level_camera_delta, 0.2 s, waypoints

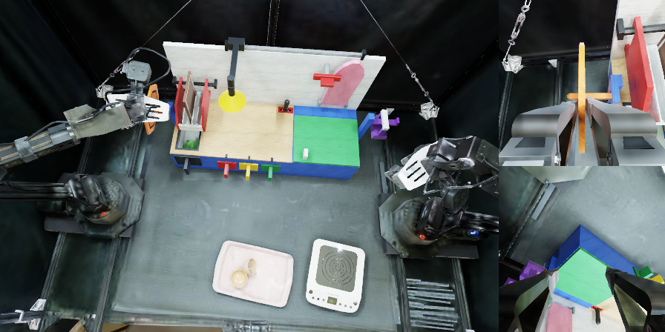R 379 730 292, -14 97 21, -82 1 -58, 49. L -277 753 484, -5 77 64, 99 14 -8, 6. Camera 990, 1 93 38, 100 -1 0

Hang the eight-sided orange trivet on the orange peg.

R500500500500500500501 L517501500500500500494
